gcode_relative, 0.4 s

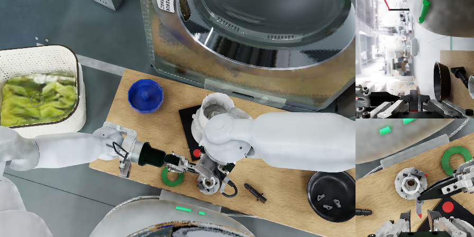R 319 -24 279, 0 0 -100, 36 93 0, 23. L 302 -7 260, -2 -100 0, 0 0 -100, 12. Camera 105 22 1264, 31 8 -95, 26 -97 0

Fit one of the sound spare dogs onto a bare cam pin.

T1 G91 G1 X-1.6 Y-0.3 Z-10.4 A0.0 B0.0 C0.1 S22.4
T2 G91 G1 X0.0 Y0.0 Z0.0 A0.0 B0.0 C0.0 S5.1
